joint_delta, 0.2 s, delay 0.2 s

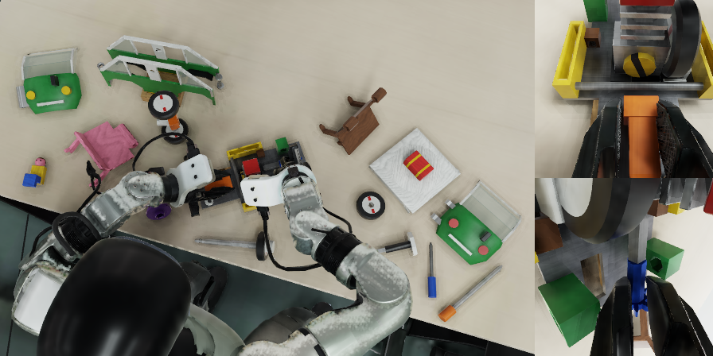R joints -78 -51 88 -11 -5 33 27, 357 -53 42, 57 31 -76, 60 48 64, 12. L joints -15 33 -18 -23 -18 43 -27, 285 40 28, 53 -68 -50, -79 -61 0, 22. Camera 55 -128 928, 28 11 -95, 36 -93 0

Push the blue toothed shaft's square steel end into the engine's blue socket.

R545490496471479508423488 L500500500500500500500478
